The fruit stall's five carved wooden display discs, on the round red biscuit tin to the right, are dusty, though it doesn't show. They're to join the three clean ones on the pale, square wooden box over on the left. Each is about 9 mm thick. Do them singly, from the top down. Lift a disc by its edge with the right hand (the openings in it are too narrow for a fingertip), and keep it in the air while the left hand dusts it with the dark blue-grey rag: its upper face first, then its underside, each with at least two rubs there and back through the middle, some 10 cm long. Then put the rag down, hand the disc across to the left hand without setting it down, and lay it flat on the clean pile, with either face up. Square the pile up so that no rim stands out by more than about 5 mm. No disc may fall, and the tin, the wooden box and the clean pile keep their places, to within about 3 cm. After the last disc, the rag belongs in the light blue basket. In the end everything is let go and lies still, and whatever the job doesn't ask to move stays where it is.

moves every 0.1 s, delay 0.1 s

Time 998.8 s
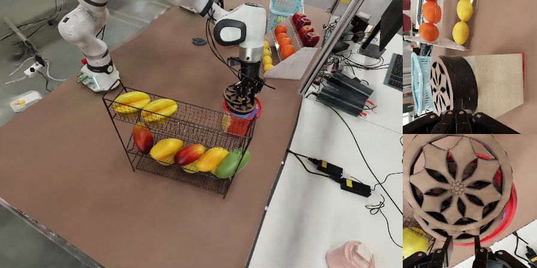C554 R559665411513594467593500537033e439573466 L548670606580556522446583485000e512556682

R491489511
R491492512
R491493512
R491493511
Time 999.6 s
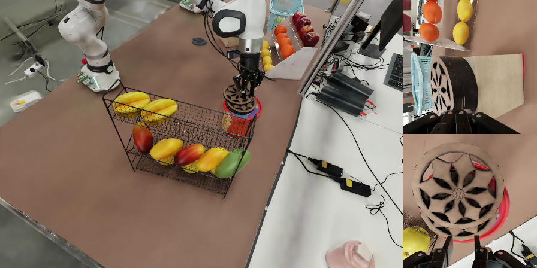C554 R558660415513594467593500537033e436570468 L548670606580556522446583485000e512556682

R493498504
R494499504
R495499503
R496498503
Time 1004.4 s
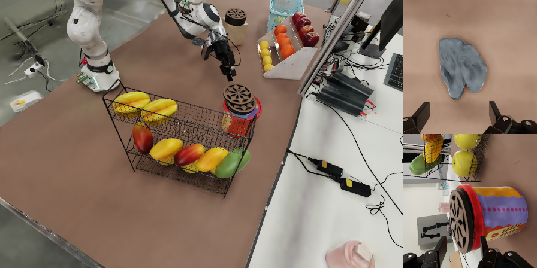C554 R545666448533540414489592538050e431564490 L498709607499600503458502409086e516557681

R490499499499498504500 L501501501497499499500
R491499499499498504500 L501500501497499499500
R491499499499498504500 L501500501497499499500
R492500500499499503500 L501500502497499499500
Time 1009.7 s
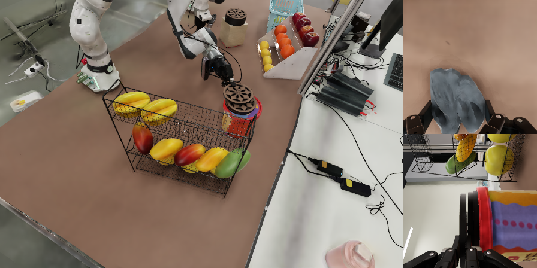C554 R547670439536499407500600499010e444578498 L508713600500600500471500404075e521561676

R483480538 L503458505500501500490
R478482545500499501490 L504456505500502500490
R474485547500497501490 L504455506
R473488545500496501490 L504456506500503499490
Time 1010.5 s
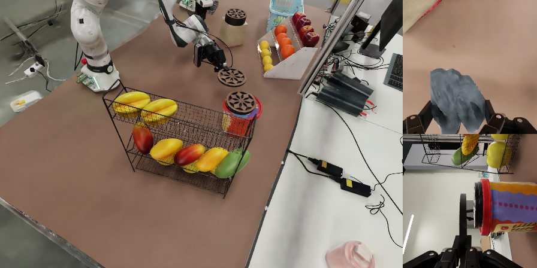C554 R539667465547500412498600499010e437572504 L509693600500600500468501405075e513552691

R472497542501493498490 L503462498
R473498541501493498490 L503465496
R474499541501493498490 L503467491499502501490
R474500541500493498490 L502470487
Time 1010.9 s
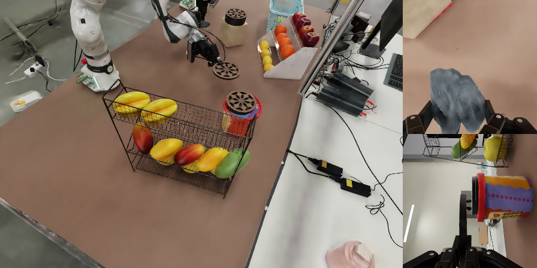C554 R533668478555501416498600499010e433569507 L510685600502600501466501406075e510550696

R475501540500493498490 L502472485499502502490
R476502541500493497490 L502475481500502502490
R476502541500493497490 L503478478500502503490
R477502540500493497490 L503480476500503503490
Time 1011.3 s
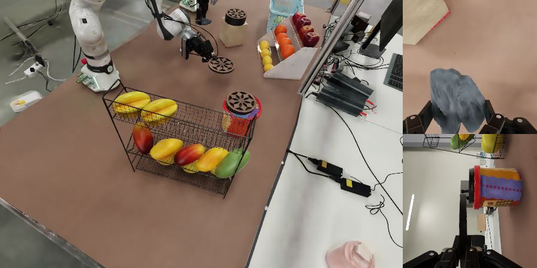C554 R527671491563501422498600499010e430569511 L511679596502600500465501406075e509549697

R477503540500493498490 L504485474500503503490
R477504540501493498490 L505490472500503503490
R478505539501493498490 L506493471501503502490
R477505540500493498490 L507496470501503502490
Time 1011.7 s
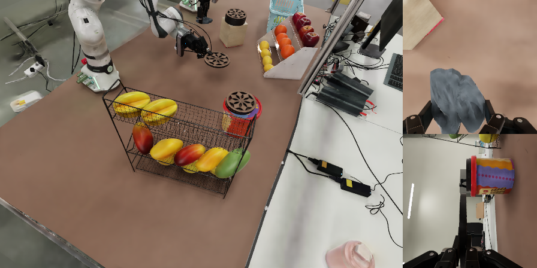C554 R521674504570501429498600499010e428569515 L513676591502600499463500407075e511550695

R477506540500493497490 L508498469501503502490
R478507539500493497490 L508499469
R478508540500493497490 L509500469
R479509541500493498490 L509500468
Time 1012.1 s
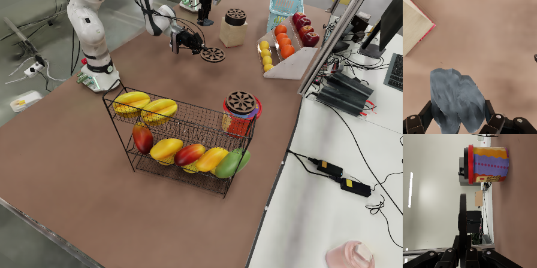C554 R516676517577501436498600499010e426569519 L514676584501600500461500408075e515552690

R480509540500493498490 L509499469501501501490
R480509540500493498490 L508499468501501501490
R480509541500493497490 L507499468
R481509540500493497490 L507500469500501501490
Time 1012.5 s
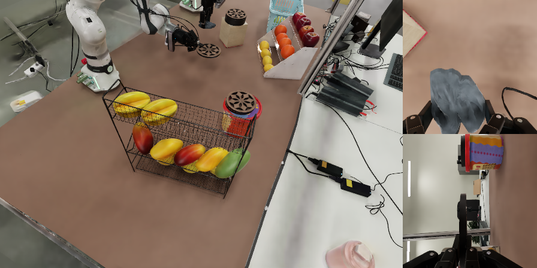C554 R510679530582502443498600500010e425571523 L517676578501600500459500409075e519555685

R481508542500493497490 L507500468
R482507543500493497490 L506500469
R484506542500493497490 L506500470
R490504532500495497490 L504500475
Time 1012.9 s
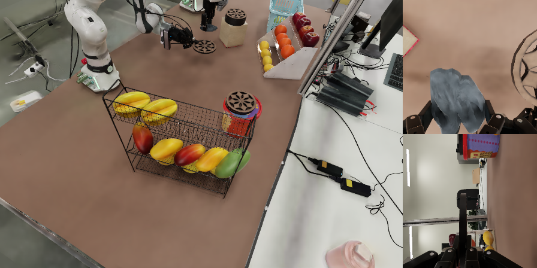C554 R504681542587502451498600499010e423572527 L519677571500600499459499409075e522558680

R492503527500496497490 L502499482
R494501523500497497490 L501499487
R495501522500497497490 L500498490
R495500521500497497490 L500497492
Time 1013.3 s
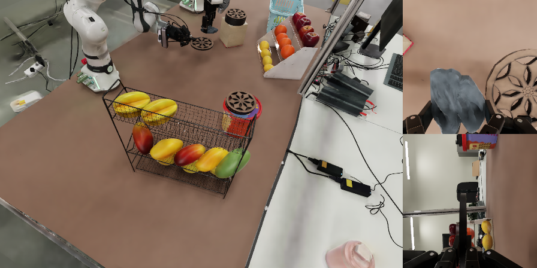C554 R501682549589502455498600499010e422574530 L520678568499600499458499409075e523560678

R496500518500498497490 L501496493
R497500516500498498490 L500497494
R498500514 L500498495
R498500514500498498490 L500500497
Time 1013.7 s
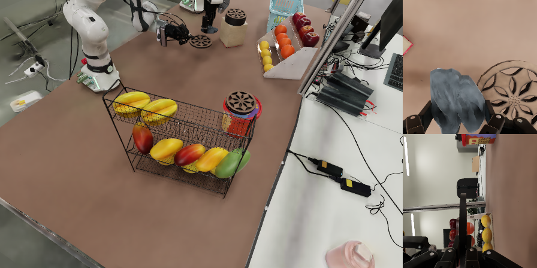C554 R499682553590502457498600500010e421574531 L520676567500600500459500409075e523561677

R498500514
R498501513
R499501510
R500500507
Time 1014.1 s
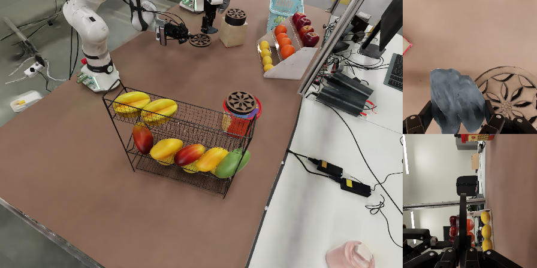C554 R498682555591502459498600501010e421574531 L520677566500600500459500409075e523561676

R501500505
R501500504
R501500504
R500501503
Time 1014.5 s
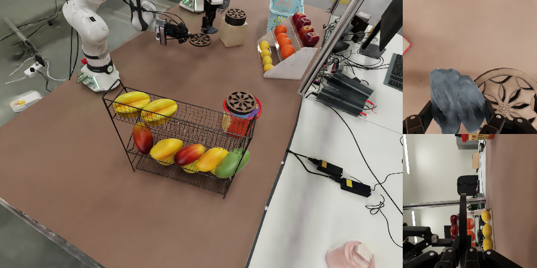C554 R498682556591501459499600500010e421575532 L520677566500600500459500409075e523561676

R501500501
R501500499
R500499498
R500499498
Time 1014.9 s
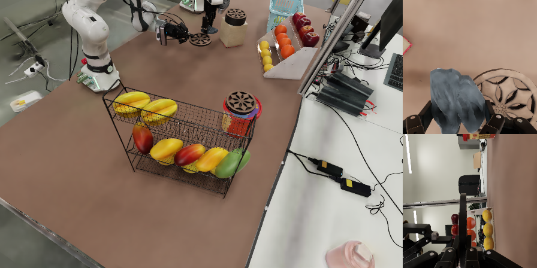C554 R499682557591500459500600500010e421576533 L520677566500600500459500409075e523561676

R499499498
R499499499
R499499499
R499499499
R499499499
R499499499 L498514503
R499499499 L495529504
R499499499 L494535504
R499499499 L488530488
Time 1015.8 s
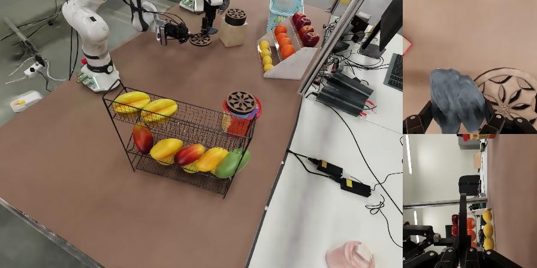C554 R499682557591500459500600499010e421576533 L519680568500600501459501409075e523562675

R499499499 L483521472
L480512458
L477510450
L477510447
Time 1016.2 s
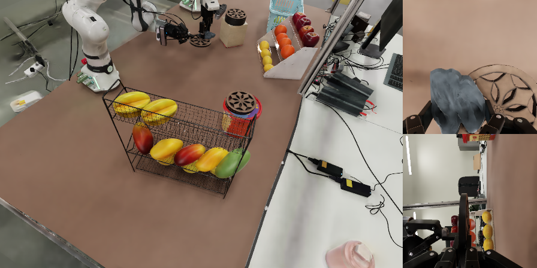C554 R498682556591500458500600500010e421576533 L514683560500600499458499409075e523566669

L479511447
L480511446
L481512446
L480512445
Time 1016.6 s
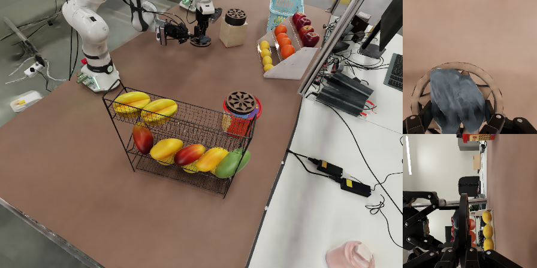C554 R498682556591500458500600500010e421576533 L508682547500600499458499409075e522574661

L484513454
L496514481
L509514507
L519513528
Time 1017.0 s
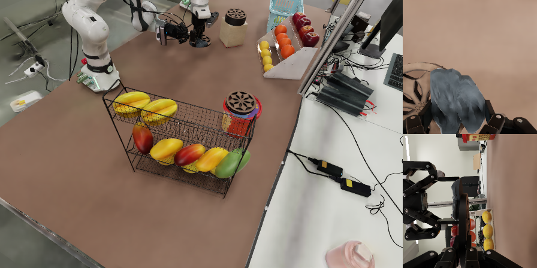C554 R498682557591500458500600500010e421576533 L504683539500600499458499409075e520580655

L524511541
R500498500 L525510551
R500498499 L523508558
R500498499 L520507562
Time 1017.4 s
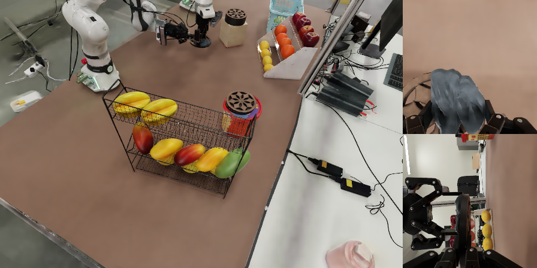C554 R498683557591501458499600500011e421576533 L512684547502600499460500408075e522575660

R500498498 L517507564
R500498498 L516507564501502502490
R501498498 L512507555501502502490
R501498499 L499507527
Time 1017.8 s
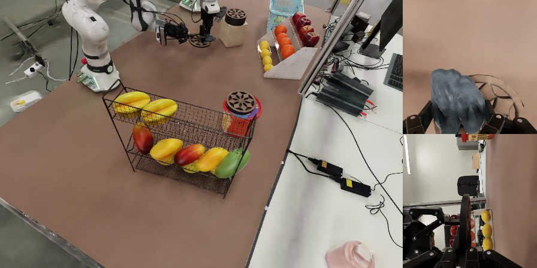C554 R498683557591501458499600500011e421576533 L518684560502600500460501408075e524567668

R501498499 L487508500
L477508478499502503490
L472509465500501503490
L471511455500501503490
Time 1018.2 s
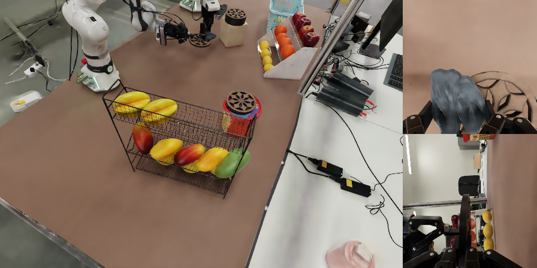C554 R498682556591500458500600499011e420575533 L516683559502600499458500409075e523567668

R501502501 L473513451
R501503501 L477514448
R501503501 L479514447
R501503502 L479514445
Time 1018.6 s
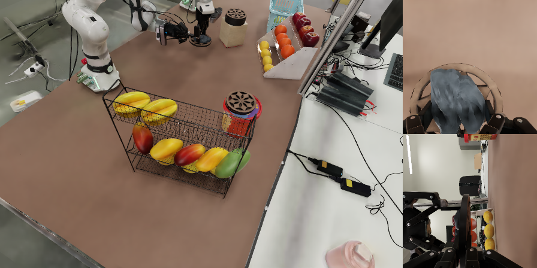C554 R498681556591499458500600499011e420575533 L508682547501600499457499410075e521574661

R501503502 L483514454
R501503501 L496514481
R501503501 L508514507
R501503501 L518513527
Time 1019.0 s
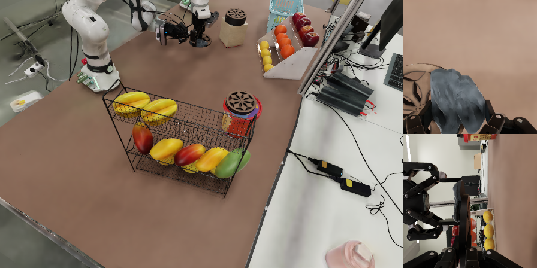C554 R498682556591500458500600499011e420575533 L505683539500600499457499410075e520580655

R501502501 L523512541
L524511551
L522510558
L520509562
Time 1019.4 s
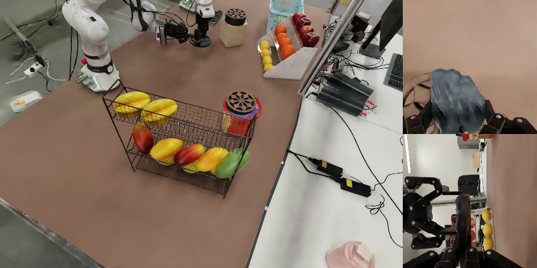C554 R499682557591501459499600500011e421575533 L512684547502600499459500409075e522575660

L518509564
R500499498 L517509565
R500499498 L512508556
R500499498 L499508529
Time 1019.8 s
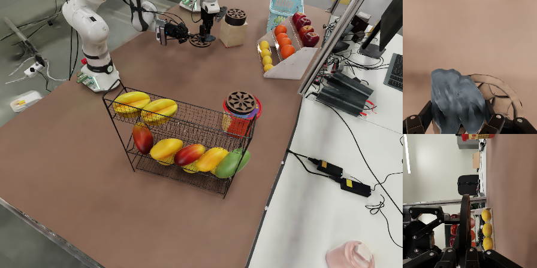C554 R499682557591501459499600500011e421576533 L519684560502600500459501409075e523567668

R500499499 L487508502
R499499499 L477509479500501503490
L472510465500501503490
L471511455
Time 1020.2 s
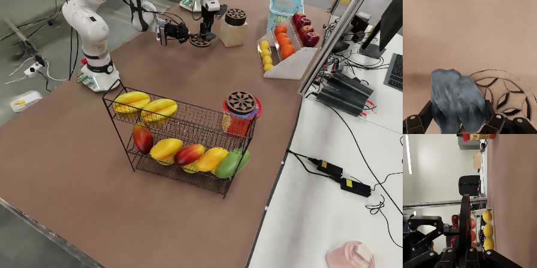C554 R499682556591499458500600499011e421576533 L516683559502600499458500409075e522567669

R498502501 L473512451
R498502501 L477513448
R498502501 L479513446
R498502501 L480513445
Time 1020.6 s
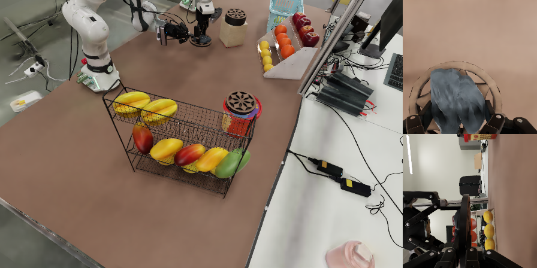C554 R499682556591499458501600499011e421576533 L508683547501600499457499410075e521574661

R498502501 L482513453
R498502501520499491490 L488499467
R499502501541499482490 L495486479
R499502501557499474490 L499471485
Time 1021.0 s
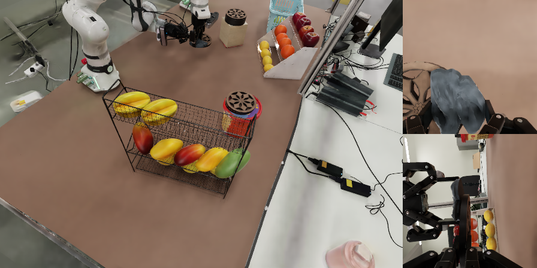C554 R499682556591499458507599514010e421576533 L504682538500600499457499410075e519581654

R499502501564499471490 L500459488
R499502500548500479490 L499468491
R500502499549500478490 L496468494
R500503499555500476490 L494468497
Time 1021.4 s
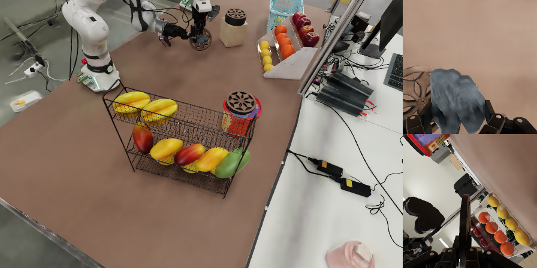C554 R498682557591499459529572563010e421576533 L505671535502600499459500409075e517582653

R500503498564500472490 L494473498
R501503498568500470490 L494476499
R501503498569500469490 L494488500501500503490
R501503498570499468490 L494498501501501503490
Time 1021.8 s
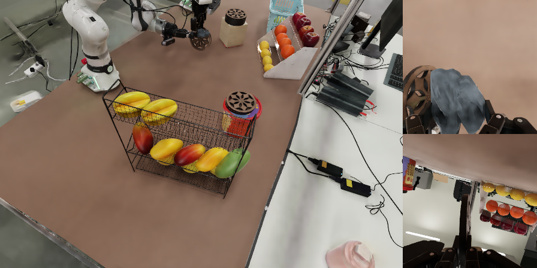C554 R498682557591500458542509590010e421576532 L505663534503600499459500409075e516581654

R501503499570499468490 L494512502502501503490
R501504500571499468490 L494521503502501503490
R501504500566498470490 L495529504502501503490
R502504501558498473490 L495533505501501503490
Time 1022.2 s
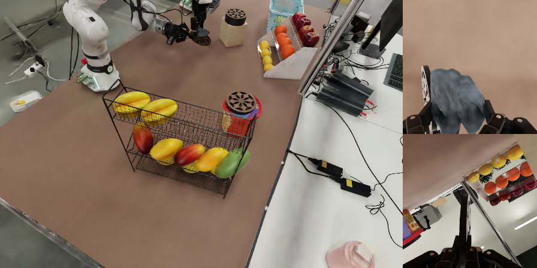C554 R498681557590501457534437570010e422576532 L505665535503600500459501409075e516581653

R502504500548498478490 L497532503500500503490
R502505500535498484490 L498525501
R502505500529498487490 L499521500
R501504500525498488490 L499518499
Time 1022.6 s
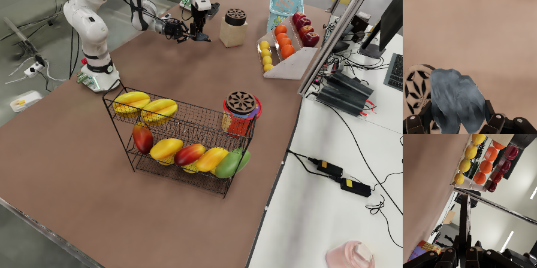C554 R499681557591501458518409538010e422576531 L504671536502600502458502409075e517582653

R501504500524498489490 L498517499
R501504500523498489490 L498518498
R501504500522498489490 L498518498
R502504500522498490490 L498519498
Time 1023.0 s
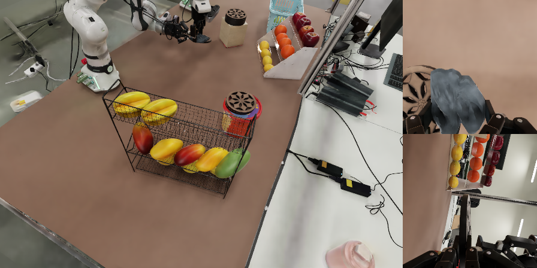C554 R498681557591500458508401515010e423576531 L505674536502600501458502409075e517582653

R502505500517498492490 L498516498
R502505500511498495490 L498513498
R502505500506498497490 L498510498
R501505501503498499490 L499509497
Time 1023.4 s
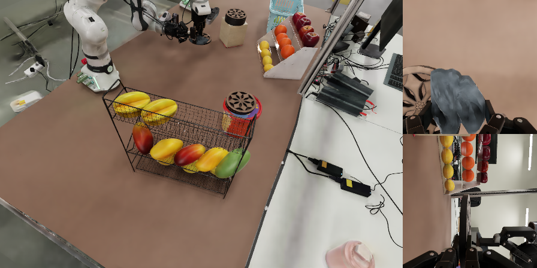C554 R499681557591500458501400502010e423576531 L504676536502600501458502409075e517583652

R501504501502498499490 L499508498
R501504500 L498505499
R501503499 L498503500
hold
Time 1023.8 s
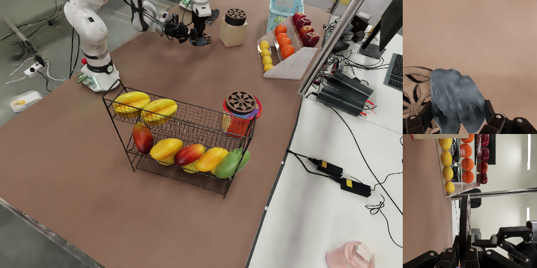C554 R499682558591500459501400500010e424576531 L504678536500600500459500409075e517583652

hold
hold
R499498500
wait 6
L500513502
L501528504
L501532505
